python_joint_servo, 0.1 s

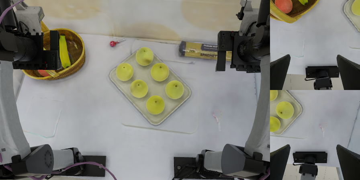R joints -10 88 108 -88 -5 -7, 273 -271 294, 37 2 -93, -3 -100 -3, 86. L joints 11 87 110 -87 6 11, 278 272 312, 45 -2 -89, -3 -100 1, 87. Camera -2 -22 885, 33 5 -94, 2 -100 -5
right.servo_j([-0.175, 1.538, 1.877, -1.544, -0.079, -0.128])
right.gripper.move(0.086)
left.servo_j([0.193, 1.511, 1.913, -1.520, 0.106, 0.195])
left.gripper.move(0.087)

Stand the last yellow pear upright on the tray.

right.servo_j([-0.174, 1.511, 1.913, -1.545, -0.079, -0.147])
right.gripper.move(0.087)
